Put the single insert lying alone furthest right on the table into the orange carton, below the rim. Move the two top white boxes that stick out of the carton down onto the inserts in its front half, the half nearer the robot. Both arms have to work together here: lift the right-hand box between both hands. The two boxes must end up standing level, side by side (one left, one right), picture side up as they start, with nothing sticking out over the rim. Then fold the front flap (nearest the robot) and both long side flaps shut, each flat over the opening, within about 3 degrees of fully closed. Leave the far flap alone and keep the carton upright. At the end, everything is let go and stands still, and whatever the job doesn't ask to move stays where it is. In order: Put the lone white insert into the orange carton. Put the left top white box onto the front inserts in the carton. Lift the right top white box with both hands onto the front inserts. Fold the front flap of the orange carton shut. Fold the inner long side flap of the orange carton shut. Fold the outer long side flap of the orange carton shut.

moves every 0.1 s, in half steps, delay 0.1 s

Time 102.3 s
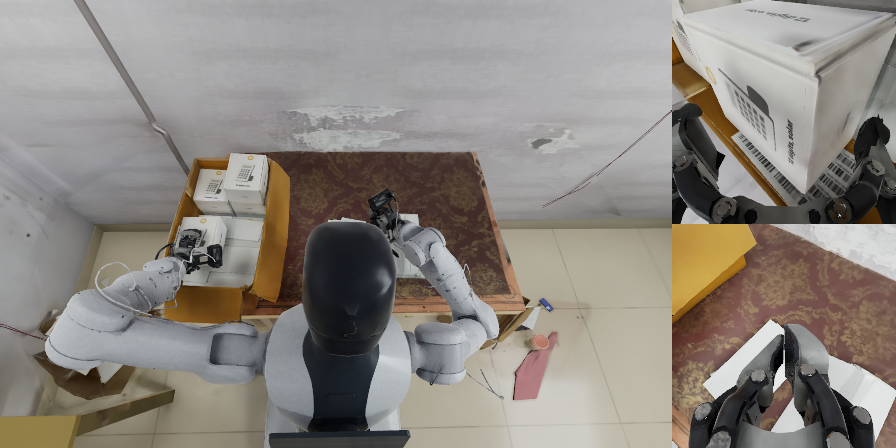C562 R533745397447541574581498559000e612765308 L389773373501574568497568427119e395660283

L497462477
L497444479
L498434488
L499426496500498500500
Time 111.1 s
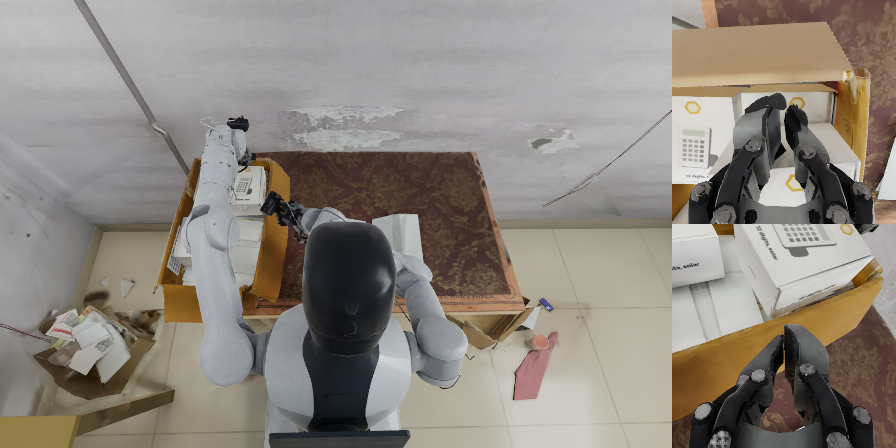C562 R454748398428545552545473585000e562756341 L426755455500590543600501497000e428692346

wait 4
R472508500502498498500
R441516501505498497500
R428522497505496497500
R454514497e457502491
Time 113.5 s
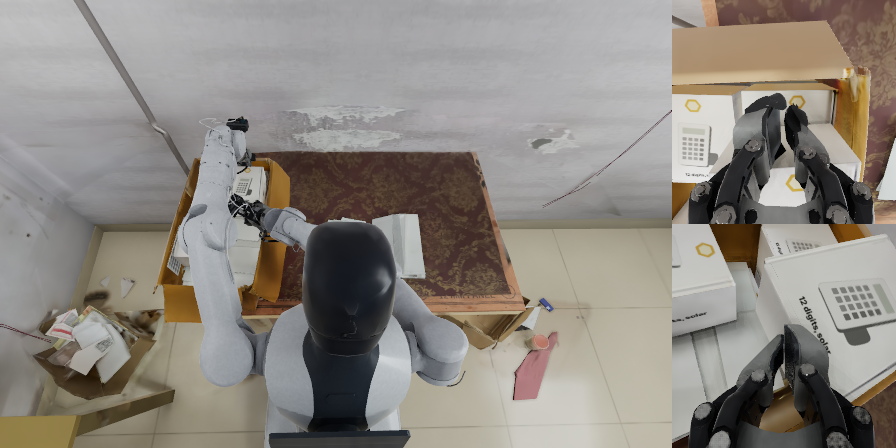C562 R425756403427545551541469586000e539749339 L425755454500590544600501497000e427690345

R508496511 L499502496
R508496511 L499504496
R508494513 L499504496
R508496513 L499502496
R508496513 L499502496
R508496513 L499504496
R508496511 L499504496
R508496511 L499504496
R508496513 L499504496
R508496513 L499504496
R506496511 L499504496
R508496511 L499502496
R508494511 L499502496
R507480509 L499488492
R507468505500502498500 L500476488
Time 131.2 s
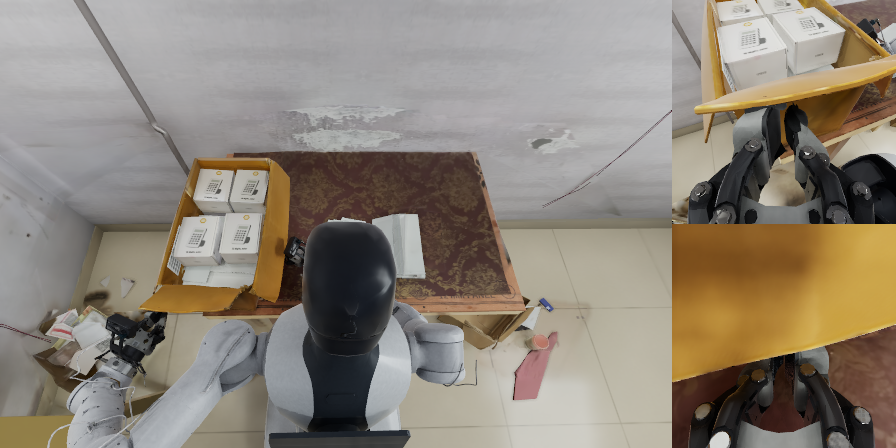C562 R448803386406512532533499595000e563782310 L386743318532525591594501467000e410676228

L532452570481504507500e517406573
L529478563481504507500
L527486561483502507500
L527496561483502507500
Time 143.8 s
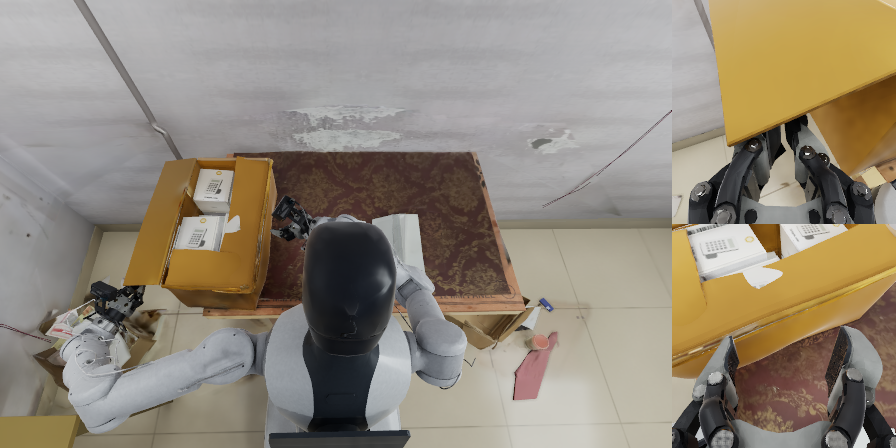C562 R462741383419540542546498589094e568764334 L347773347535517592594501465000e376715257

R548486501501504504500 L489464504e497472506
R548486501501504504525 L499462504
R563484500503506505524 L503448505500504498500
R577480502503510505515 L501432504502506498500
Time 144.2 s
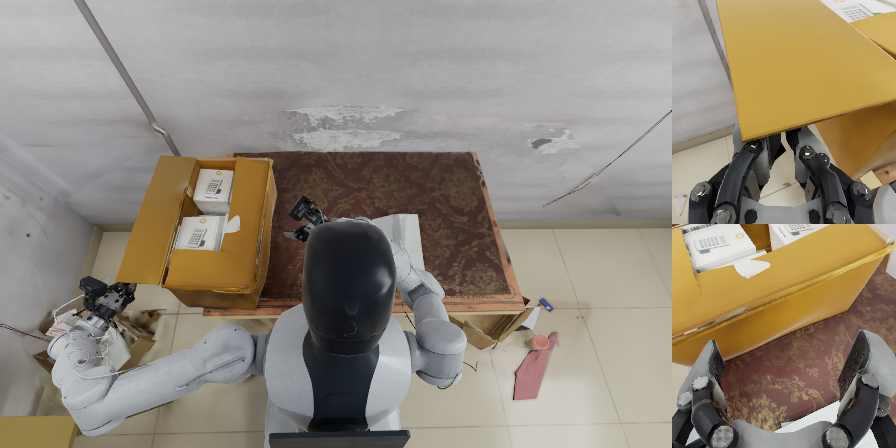C562 R474739383420538546549498587118e576767332 L345764348535517592593500464000e377711256

R549486499501506504500 L501456504e500470502
R518490501 L509452505500506502500e502460500
R502494500 L526446504493510503500
R502492500e515488508 L525436506498510502500
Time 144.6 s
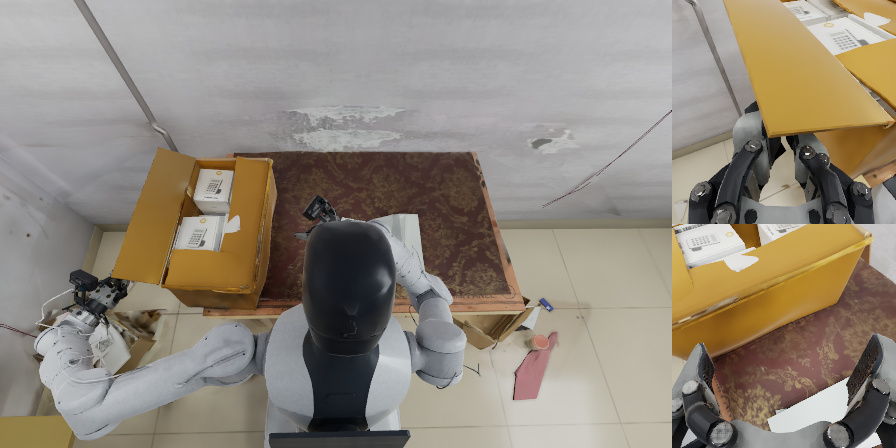C562 R480738383420537548551499586120e581767330 L347754348539519590592500460000e378704254

R502492500e517486509 L536440505495512503500
L550450506489514506500
L550456506487514506500
L557468509485514508500e521418523
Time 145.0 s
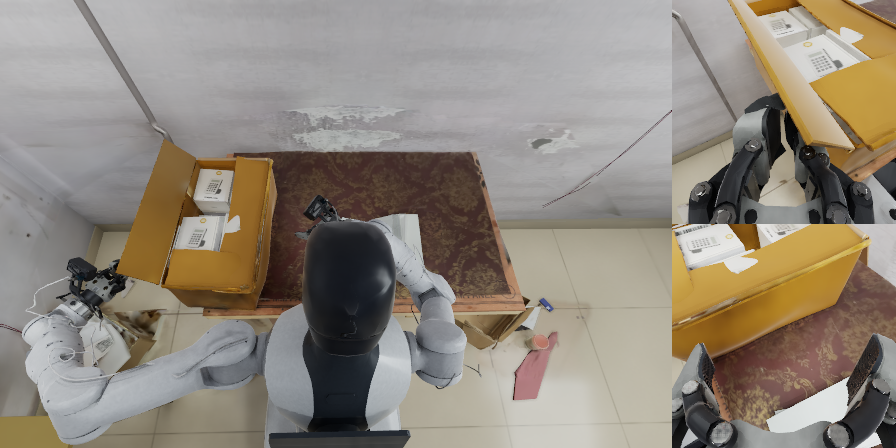C562 R480737383420537548551499586120e583766330 L355742349546525586588502453000e381691255

L567476512480514509500
L569482511480514509500
Re513488508 L571490515484512510500
Re515486508 L572504519482512511500
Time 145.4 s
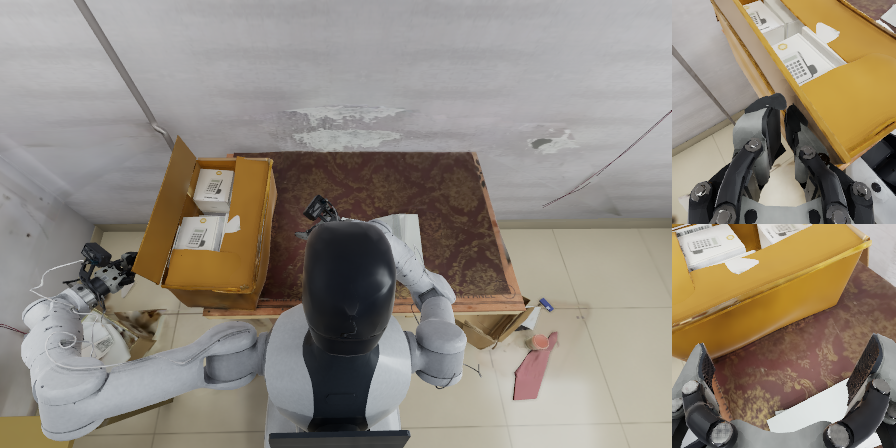C562 R480737383420536548551499586120e583766330 L367738352550538578584502446000e386677258

L570506521482510509500e528438539
L565516524484508510500e528438553
L565534524482508511500
L557534521482508509500
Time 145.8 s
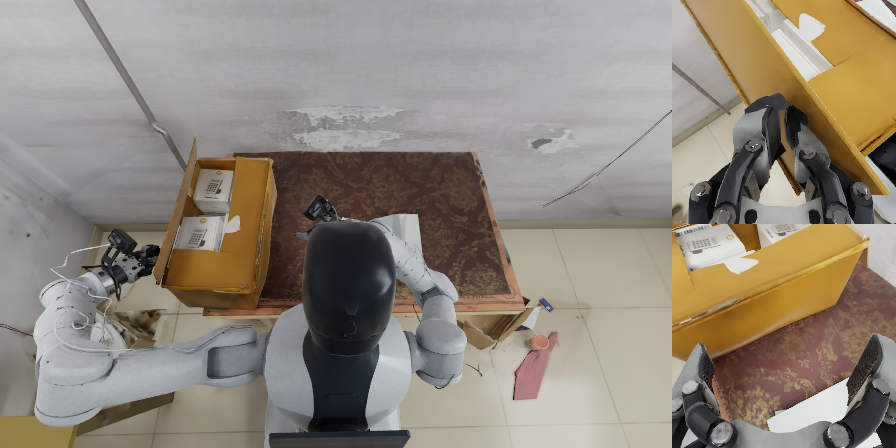C562 R480737383420536548551499586120e584765331 L380741357550551570581502441000e391666265

L553534526482506509500
L548540530484506512500e519470558
L541536522486506510500e516476553
L528538518487502508500
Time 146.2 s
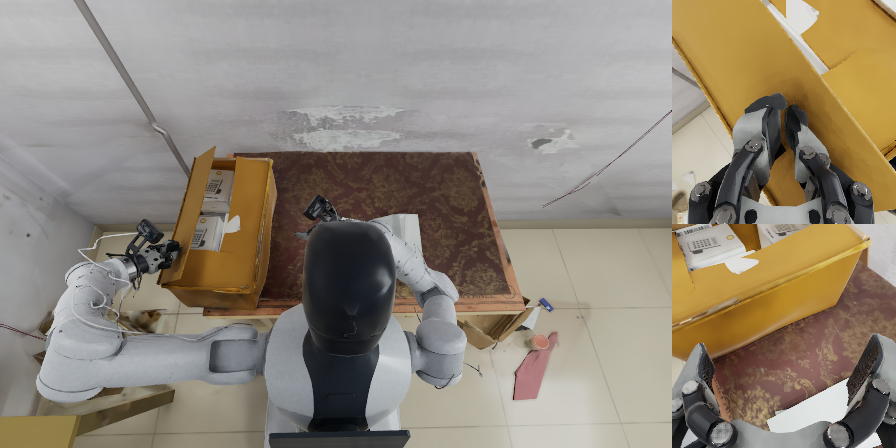C562 R480737383420536548551499586120e585765331 L388748363548562562578502438000e394661273

Re507492505 L522534517489500506500
Re509490505 L520532515491502507500
L514524512493502505500
L509520505
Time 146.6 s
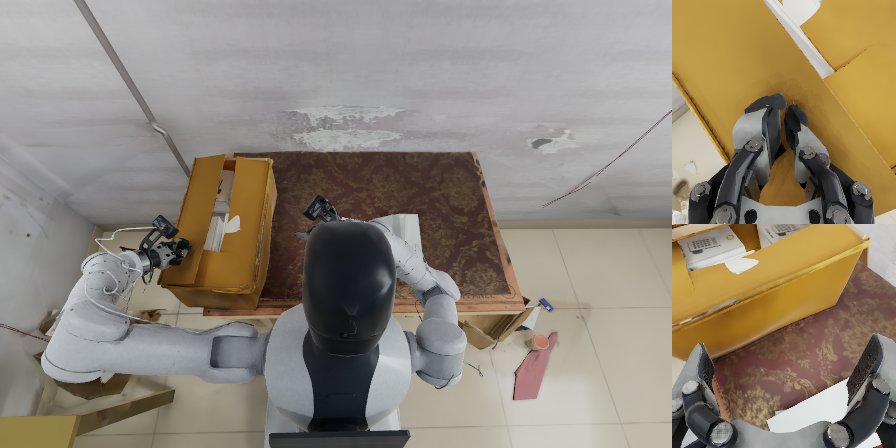C562 R480737383420536548551499586120e586764332 L391754366545568558578502438000e395660279

L504520501
L504520499
L504518499e498502516
L502518498e500502516
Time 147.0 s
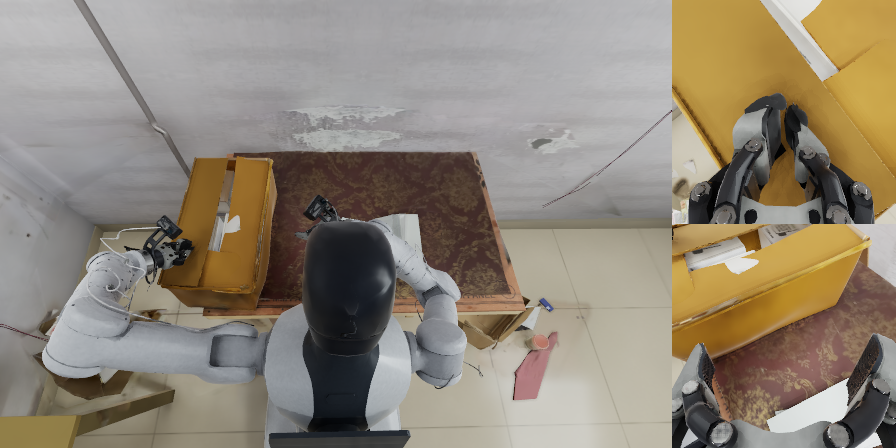C562 R480737383420536548551499586120e586764332 L392757366545568558578502438000e394661281

L502520498
L502516498
L502512498
L503510496
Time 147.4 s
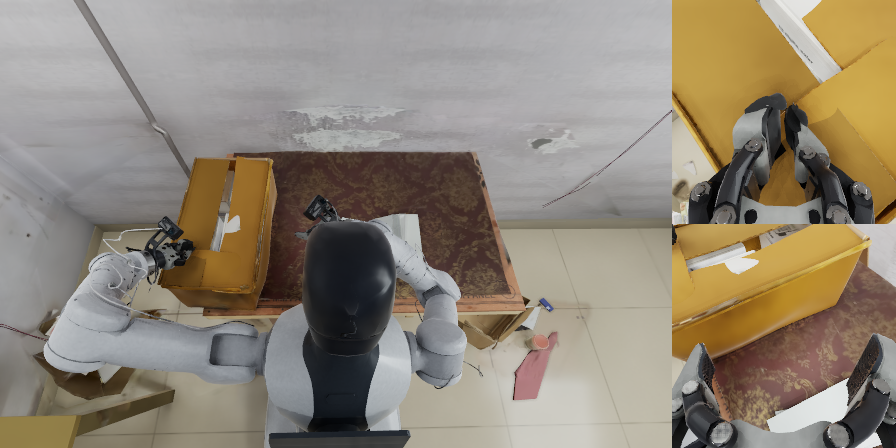C562 R480737383420536548551499586120e586764332 L392758367545568558578502437000e394660282

L503510494
L503512494
L503512494
L503510494
L503510494
L503510494
L503510494
L503510494
L503510494
L503510494
L503510494
L496472487498500500514
L489434480498500500508
L479408479500498500540
L475408476502498500540
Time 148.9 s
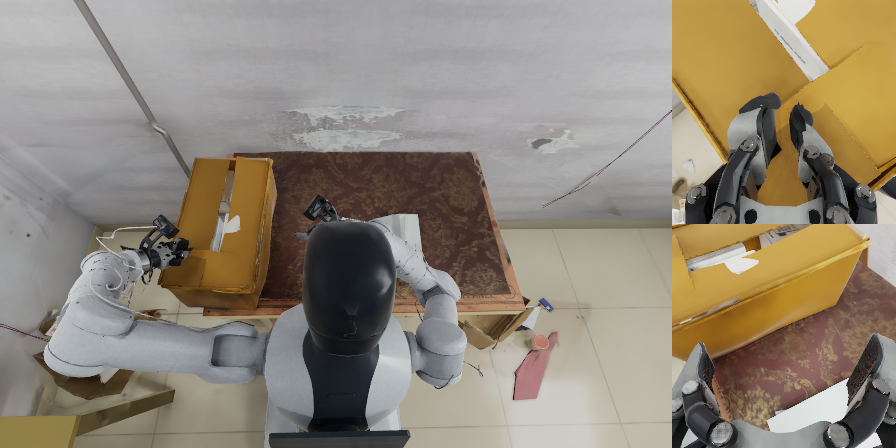C562 R480737383420536548551499586120e586764332 L390747363546569556578500437019e399656279

L472410471502498502540
L470410471502498502540
L480444485502498500540
L489488494500498502540e517488519
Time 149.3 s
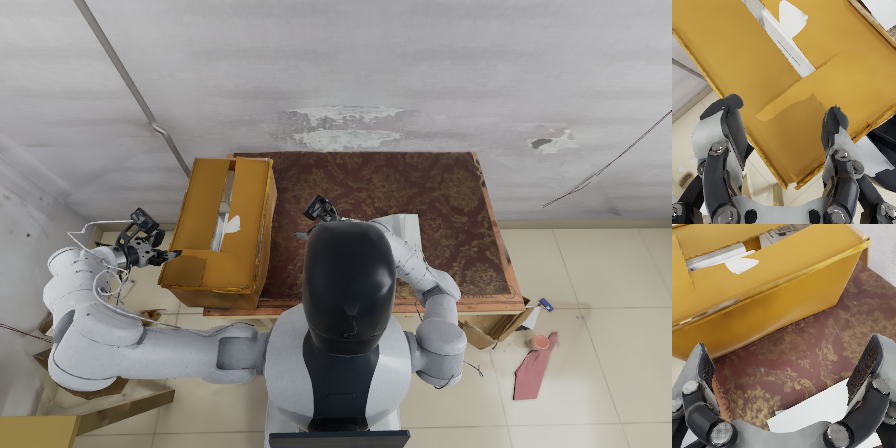C562 R480737383420536548551499586120e586764332 L386731359545568558578502437080e406651276

L499506496498500500539
L498502498500500500525
L500502500500500498511
hold
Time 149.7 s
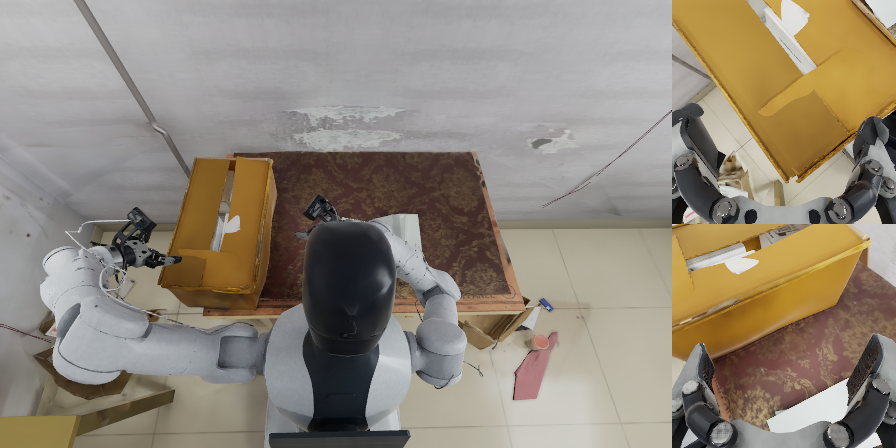C562 R480737383420536548551499586120e586764332 L386731358545569557578502437119e408650277

hold
hold
hold
hold
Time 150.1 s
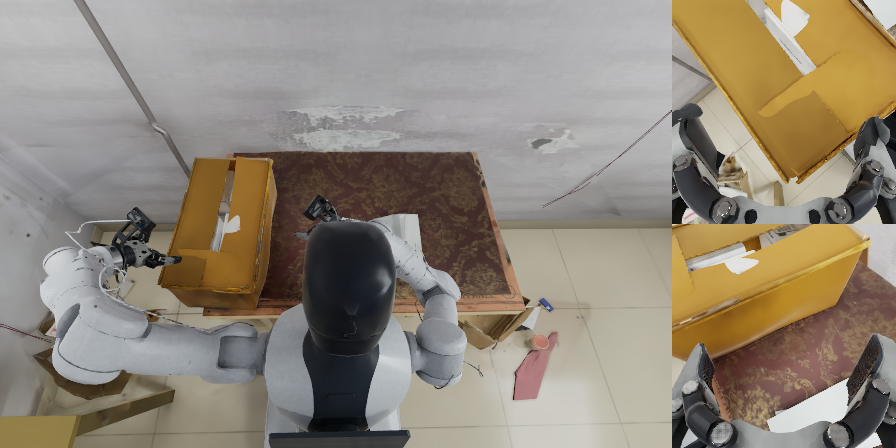C562 R480737383420536548551499586120e586764332 L386731358545568557578501437119e407650277

hold
hold
hold
hold
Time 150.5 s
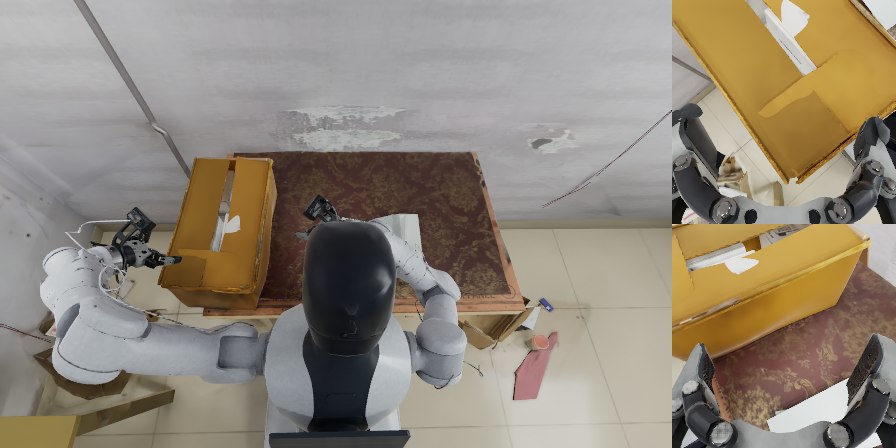C562 R480737383420536548551499586120e586764332 L386731358545568557578501437119e407650278

hold
hold
hold
hold
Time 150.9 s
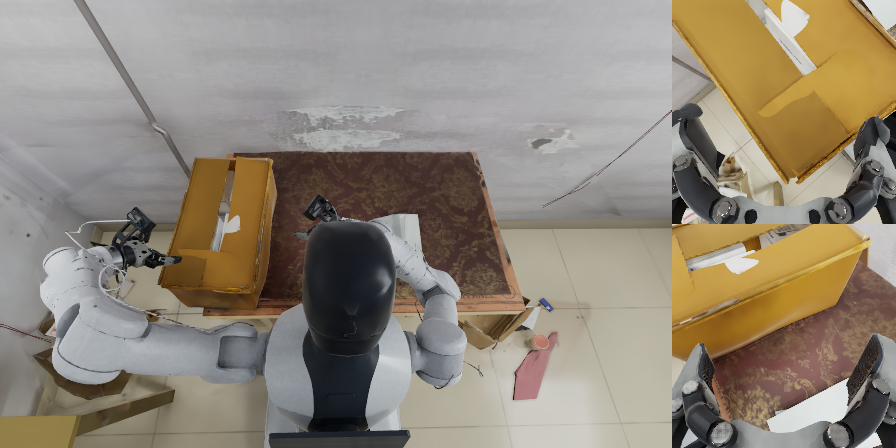C562 R480737383420536548551499586120e586764332 L386731358545568557578501437119e407650278

done
